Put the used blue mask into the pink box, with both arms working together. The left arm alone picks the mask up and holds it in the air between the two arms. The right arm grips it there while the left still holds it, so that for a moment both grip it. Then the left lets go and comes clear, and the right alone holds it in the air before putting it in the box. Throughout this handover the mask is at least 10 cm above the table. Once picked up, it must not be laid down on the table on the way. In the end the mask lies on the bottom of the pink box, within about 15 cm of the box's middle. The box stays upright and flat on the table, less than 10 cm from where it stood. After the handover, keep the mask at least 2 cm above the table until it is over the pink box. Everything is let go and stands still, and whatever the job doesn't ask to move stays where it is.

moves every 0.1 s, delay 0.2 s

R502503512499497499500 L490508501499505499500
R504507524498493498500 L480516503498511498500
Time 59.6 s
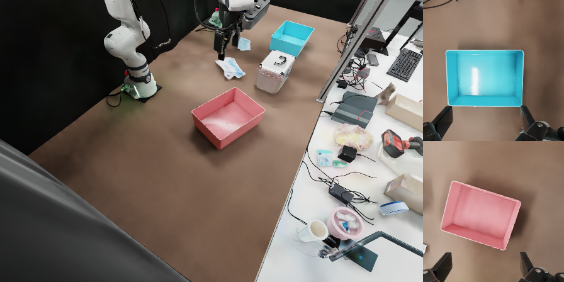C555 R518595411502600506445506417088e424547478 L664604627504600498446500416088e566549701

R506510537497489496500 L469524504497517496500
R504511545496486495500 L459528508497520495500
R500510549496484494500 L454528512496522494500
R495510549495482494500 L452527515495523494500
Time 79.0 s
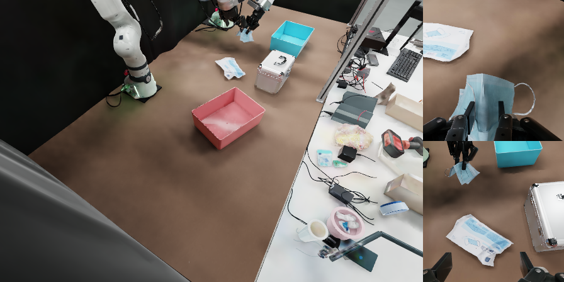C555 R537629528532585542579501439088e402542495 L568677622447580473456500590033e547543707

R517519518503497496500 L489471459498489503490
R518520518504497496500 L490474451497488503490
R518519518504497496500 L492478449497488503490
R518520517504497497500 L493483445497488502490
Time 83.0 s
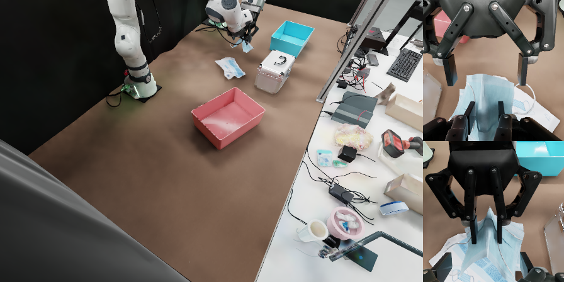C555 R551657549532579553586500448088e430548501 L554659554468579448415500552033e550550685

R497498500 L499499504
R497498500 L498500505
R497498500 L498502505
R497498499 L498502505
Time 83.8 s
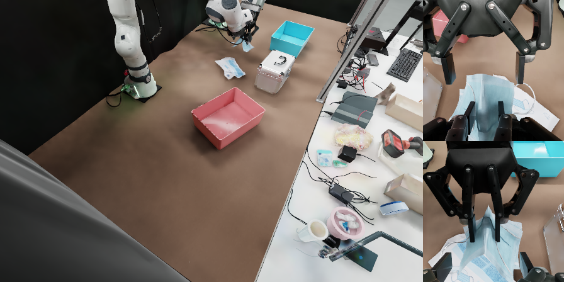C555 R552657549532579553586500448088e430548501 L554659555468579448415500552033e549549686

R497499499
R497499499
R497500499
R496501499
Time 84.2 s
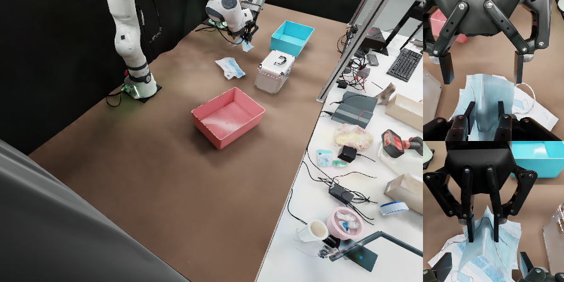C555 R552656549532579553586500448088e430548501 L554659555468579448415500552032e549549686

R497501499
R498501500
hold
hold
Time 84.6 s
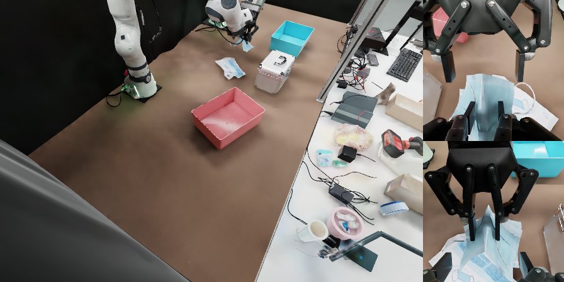C555 R551657549532579553586500448088e430548501 L554659555468579448415500552032e549549686

hold
R501498503500500501487
R501497505500500501487
R502497506500500501487
R502497505500500501494
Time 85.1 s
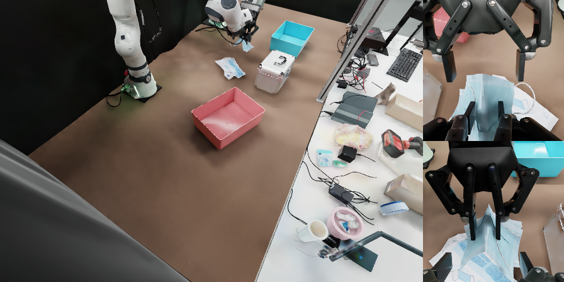C555 R551656549532579553586500448076e429548501 L554659555468579448415500552032e549549686

R502498504500500501495
R502499504500500501495
R503499503
R503499503
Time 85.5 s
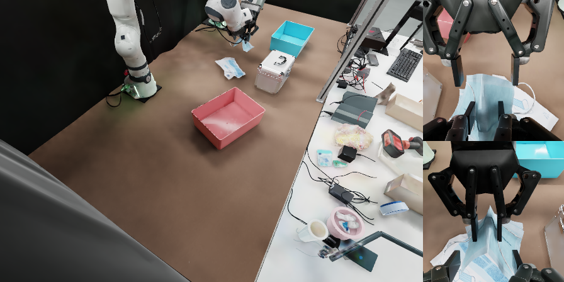C555 R551656550531579553586500449070e429548501 L554659555468579448415500552032e549549686

R503499503
R503499503
R503500502
R502501501
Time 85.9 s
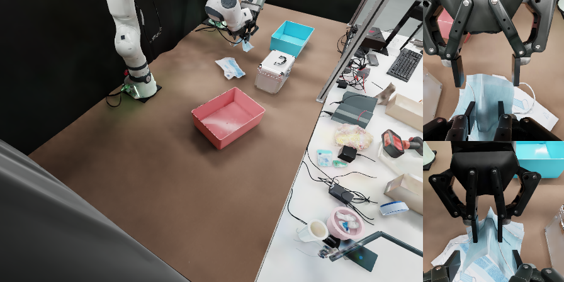C555 R551655550531578554586501448070e429548501 L554659555468579448415500552032e549549686

R502502500
R501503500499500500460
R501503499499500500460
R502503499499500500460
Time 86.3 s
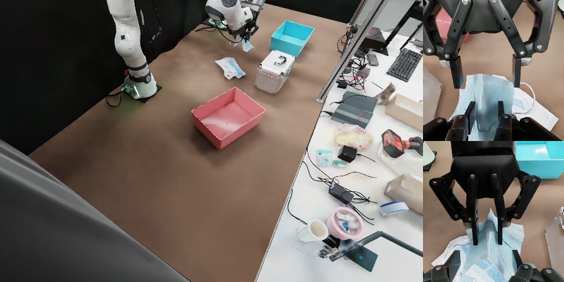C555 R551655551531579553586501449070e429548501 L554659555468579448415500552032e549549686

R502503499499500500460
R502503500500500500461
R502502501500500500464
R502502501500500500464
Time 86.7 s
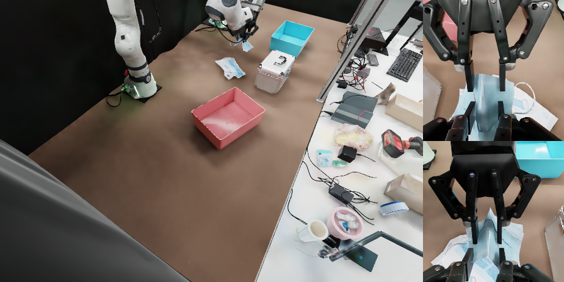C555 R551655550531579553586501449036e429548501 L554659555468579448415500552032e549549686

R502502501500500500464
R502502501
R501502501
R501502500
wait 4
L499499499
L499499499
L499499499
L499499499
L499499499
L499499499
L499499499
L499499499
L499499499
L499499499
L499499499500499500514
L499499499500499500514
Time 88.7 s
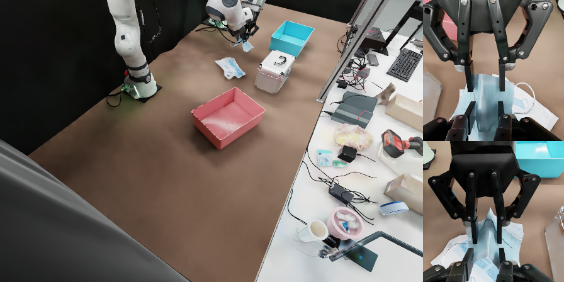C555 R551656551531579553586501449036e430548501 L554659555468579448415500552032e549549686

L499499499500499500514
L499500499500499500511
R501497500 L501503502
R501494499 L503505504
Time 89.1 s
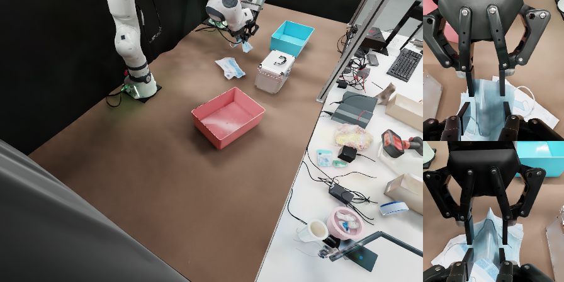C555 R551657551530580553586501449036e430548501 L553658554468579447415501553046e549549686

R501493499 L504505504
R500494499 L503505504
R498496499 L503505504
R497497498 L503504504
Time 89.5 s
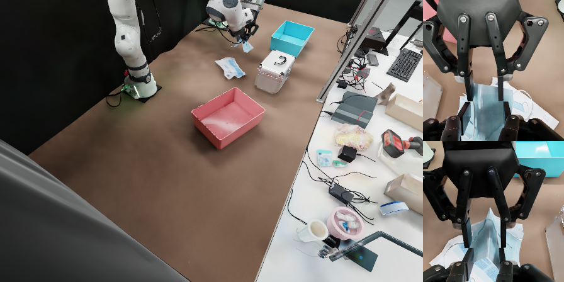C555 R552656551531579553586501449036e431549502 L553658554468579447414500552046e549549686

R497497499 L502503503
R497497499 L503491505500500500540
R497497499 L504479508500500500540
R497498499 L506464512500500500540
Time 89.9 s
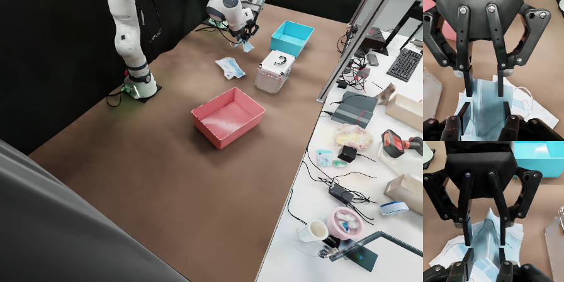C555 R552656551531579553586501449036e431549502 L554659555468579447414500551046e549549687

R496498499 L507452517500501500529
R496499499 L505455518500502500516
R493500485 L505454522
R490501472 L505456524
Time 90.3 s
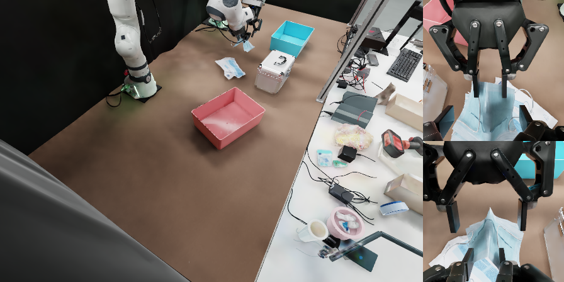C555 R552655551531579553586500449036e430548501 L557649555469578446414500550087e547547691

R490500472 L504467522
R487499466 L503471520
R486497464 L503476518
R485497460 L502478517
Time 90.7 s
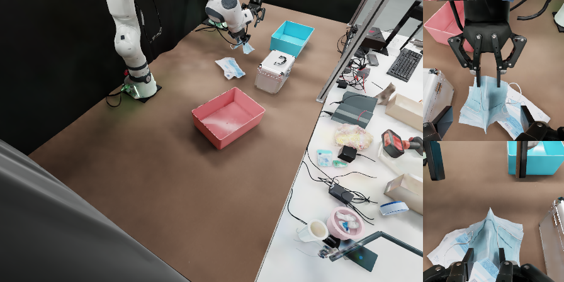C555 R551656543532580552586499448036e428547500 L559638559469578445414501550088e544545699

R484497457 L502481515
R484497456 L502483514
R484497457 L501485513
R484497457 L500489512
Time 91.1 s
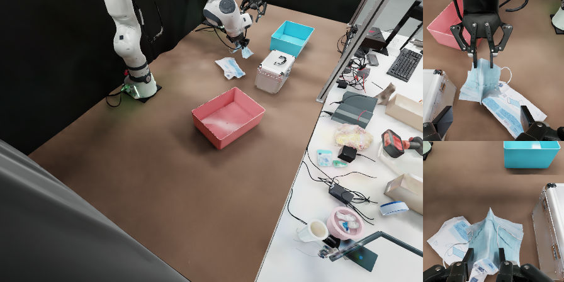C555 R548655529532579552586499448036e424546497 L560633561469578445414501550088e543544702

R484497457 L500492510
R484498457 L499495509
R484498456 L499496509
R483498455 L499496509
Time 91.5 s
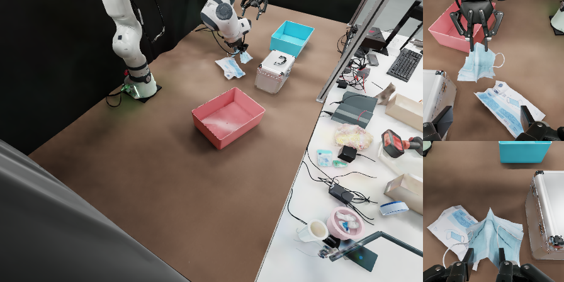C555 R544655515532579553585500448036e421545494 L560631562469578445414501550088e542543704

R483499454 L499496509
R483499453 L500496508
R483499453 L500497506
R483499454 L500499503
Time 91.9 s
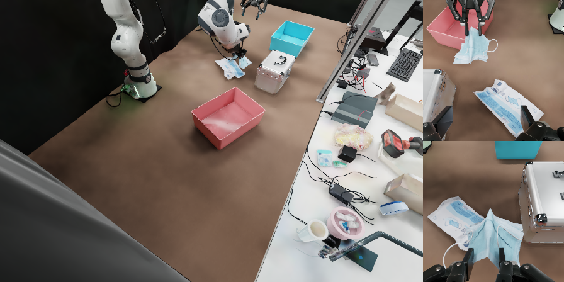C555 R541654501533578553585500447036e418544491 L560630563468578447414500552088e541543704

R483500454
R484499454
R485499454499498502490
R486498453499498502490
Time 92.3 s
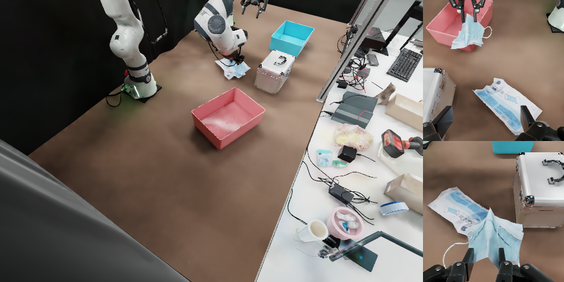C555 R536654487533578553585500447035e417544489 L560630564468579447414500552088e541543705

R488498452499498502490
R490498451499498502490
R490499450499498503490
R491500449498498503490
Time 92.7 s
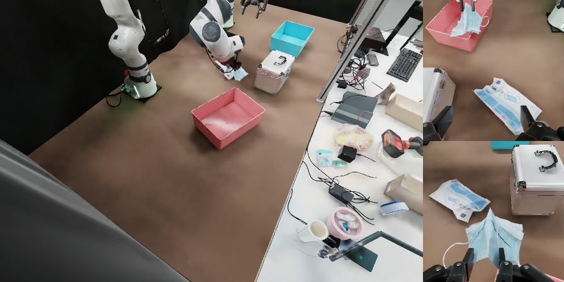C555 R532653474533577554585500447035e416544487 L560630564468579447414500552088e541543705

R492503449498498503490
R494505448498498503490
R494508447498498504490
R494509446499498505490
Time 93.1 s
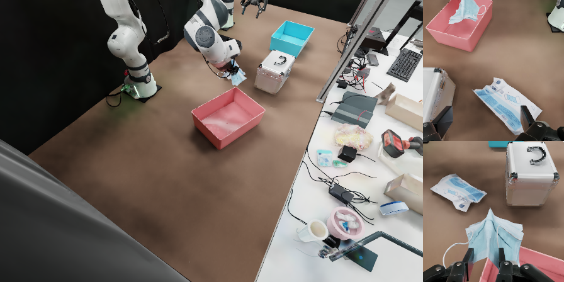C555 R527650459535577553585499447035e416545484 L560630564468579447414500552088e541543705

R494513445499498505490
R494517445499497505490
R494520445498497505490
R495529449498497505490
